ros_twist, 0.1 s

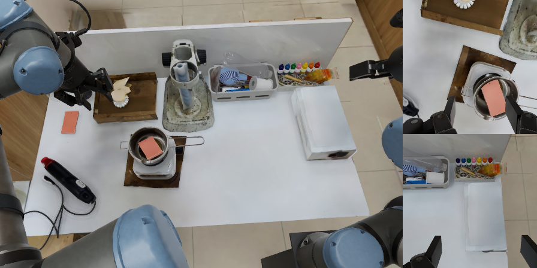R 369 -363 401, 45 1 -89, -1 -100 -2, 87. L 415 306 284, -1 -23 -97, 24 -95 22, 59. Camera -31 48 954, 44 -2 -90, -6 -100 -1

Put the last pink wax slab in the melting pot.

right_twist: {linear: {x: 0.000, y: 0.000, z: 0.000}, angular: {x: 0.00, y: 0.00, z: 0.00}}
right_gripper: {position: 0.087}
left_twist: {linear: {x: 0.094, y: 0.086, z: -0.093}, angular: {x: 0.04, y: -0.21, z: -0.11}}
left_gripper: {position: 0.058}
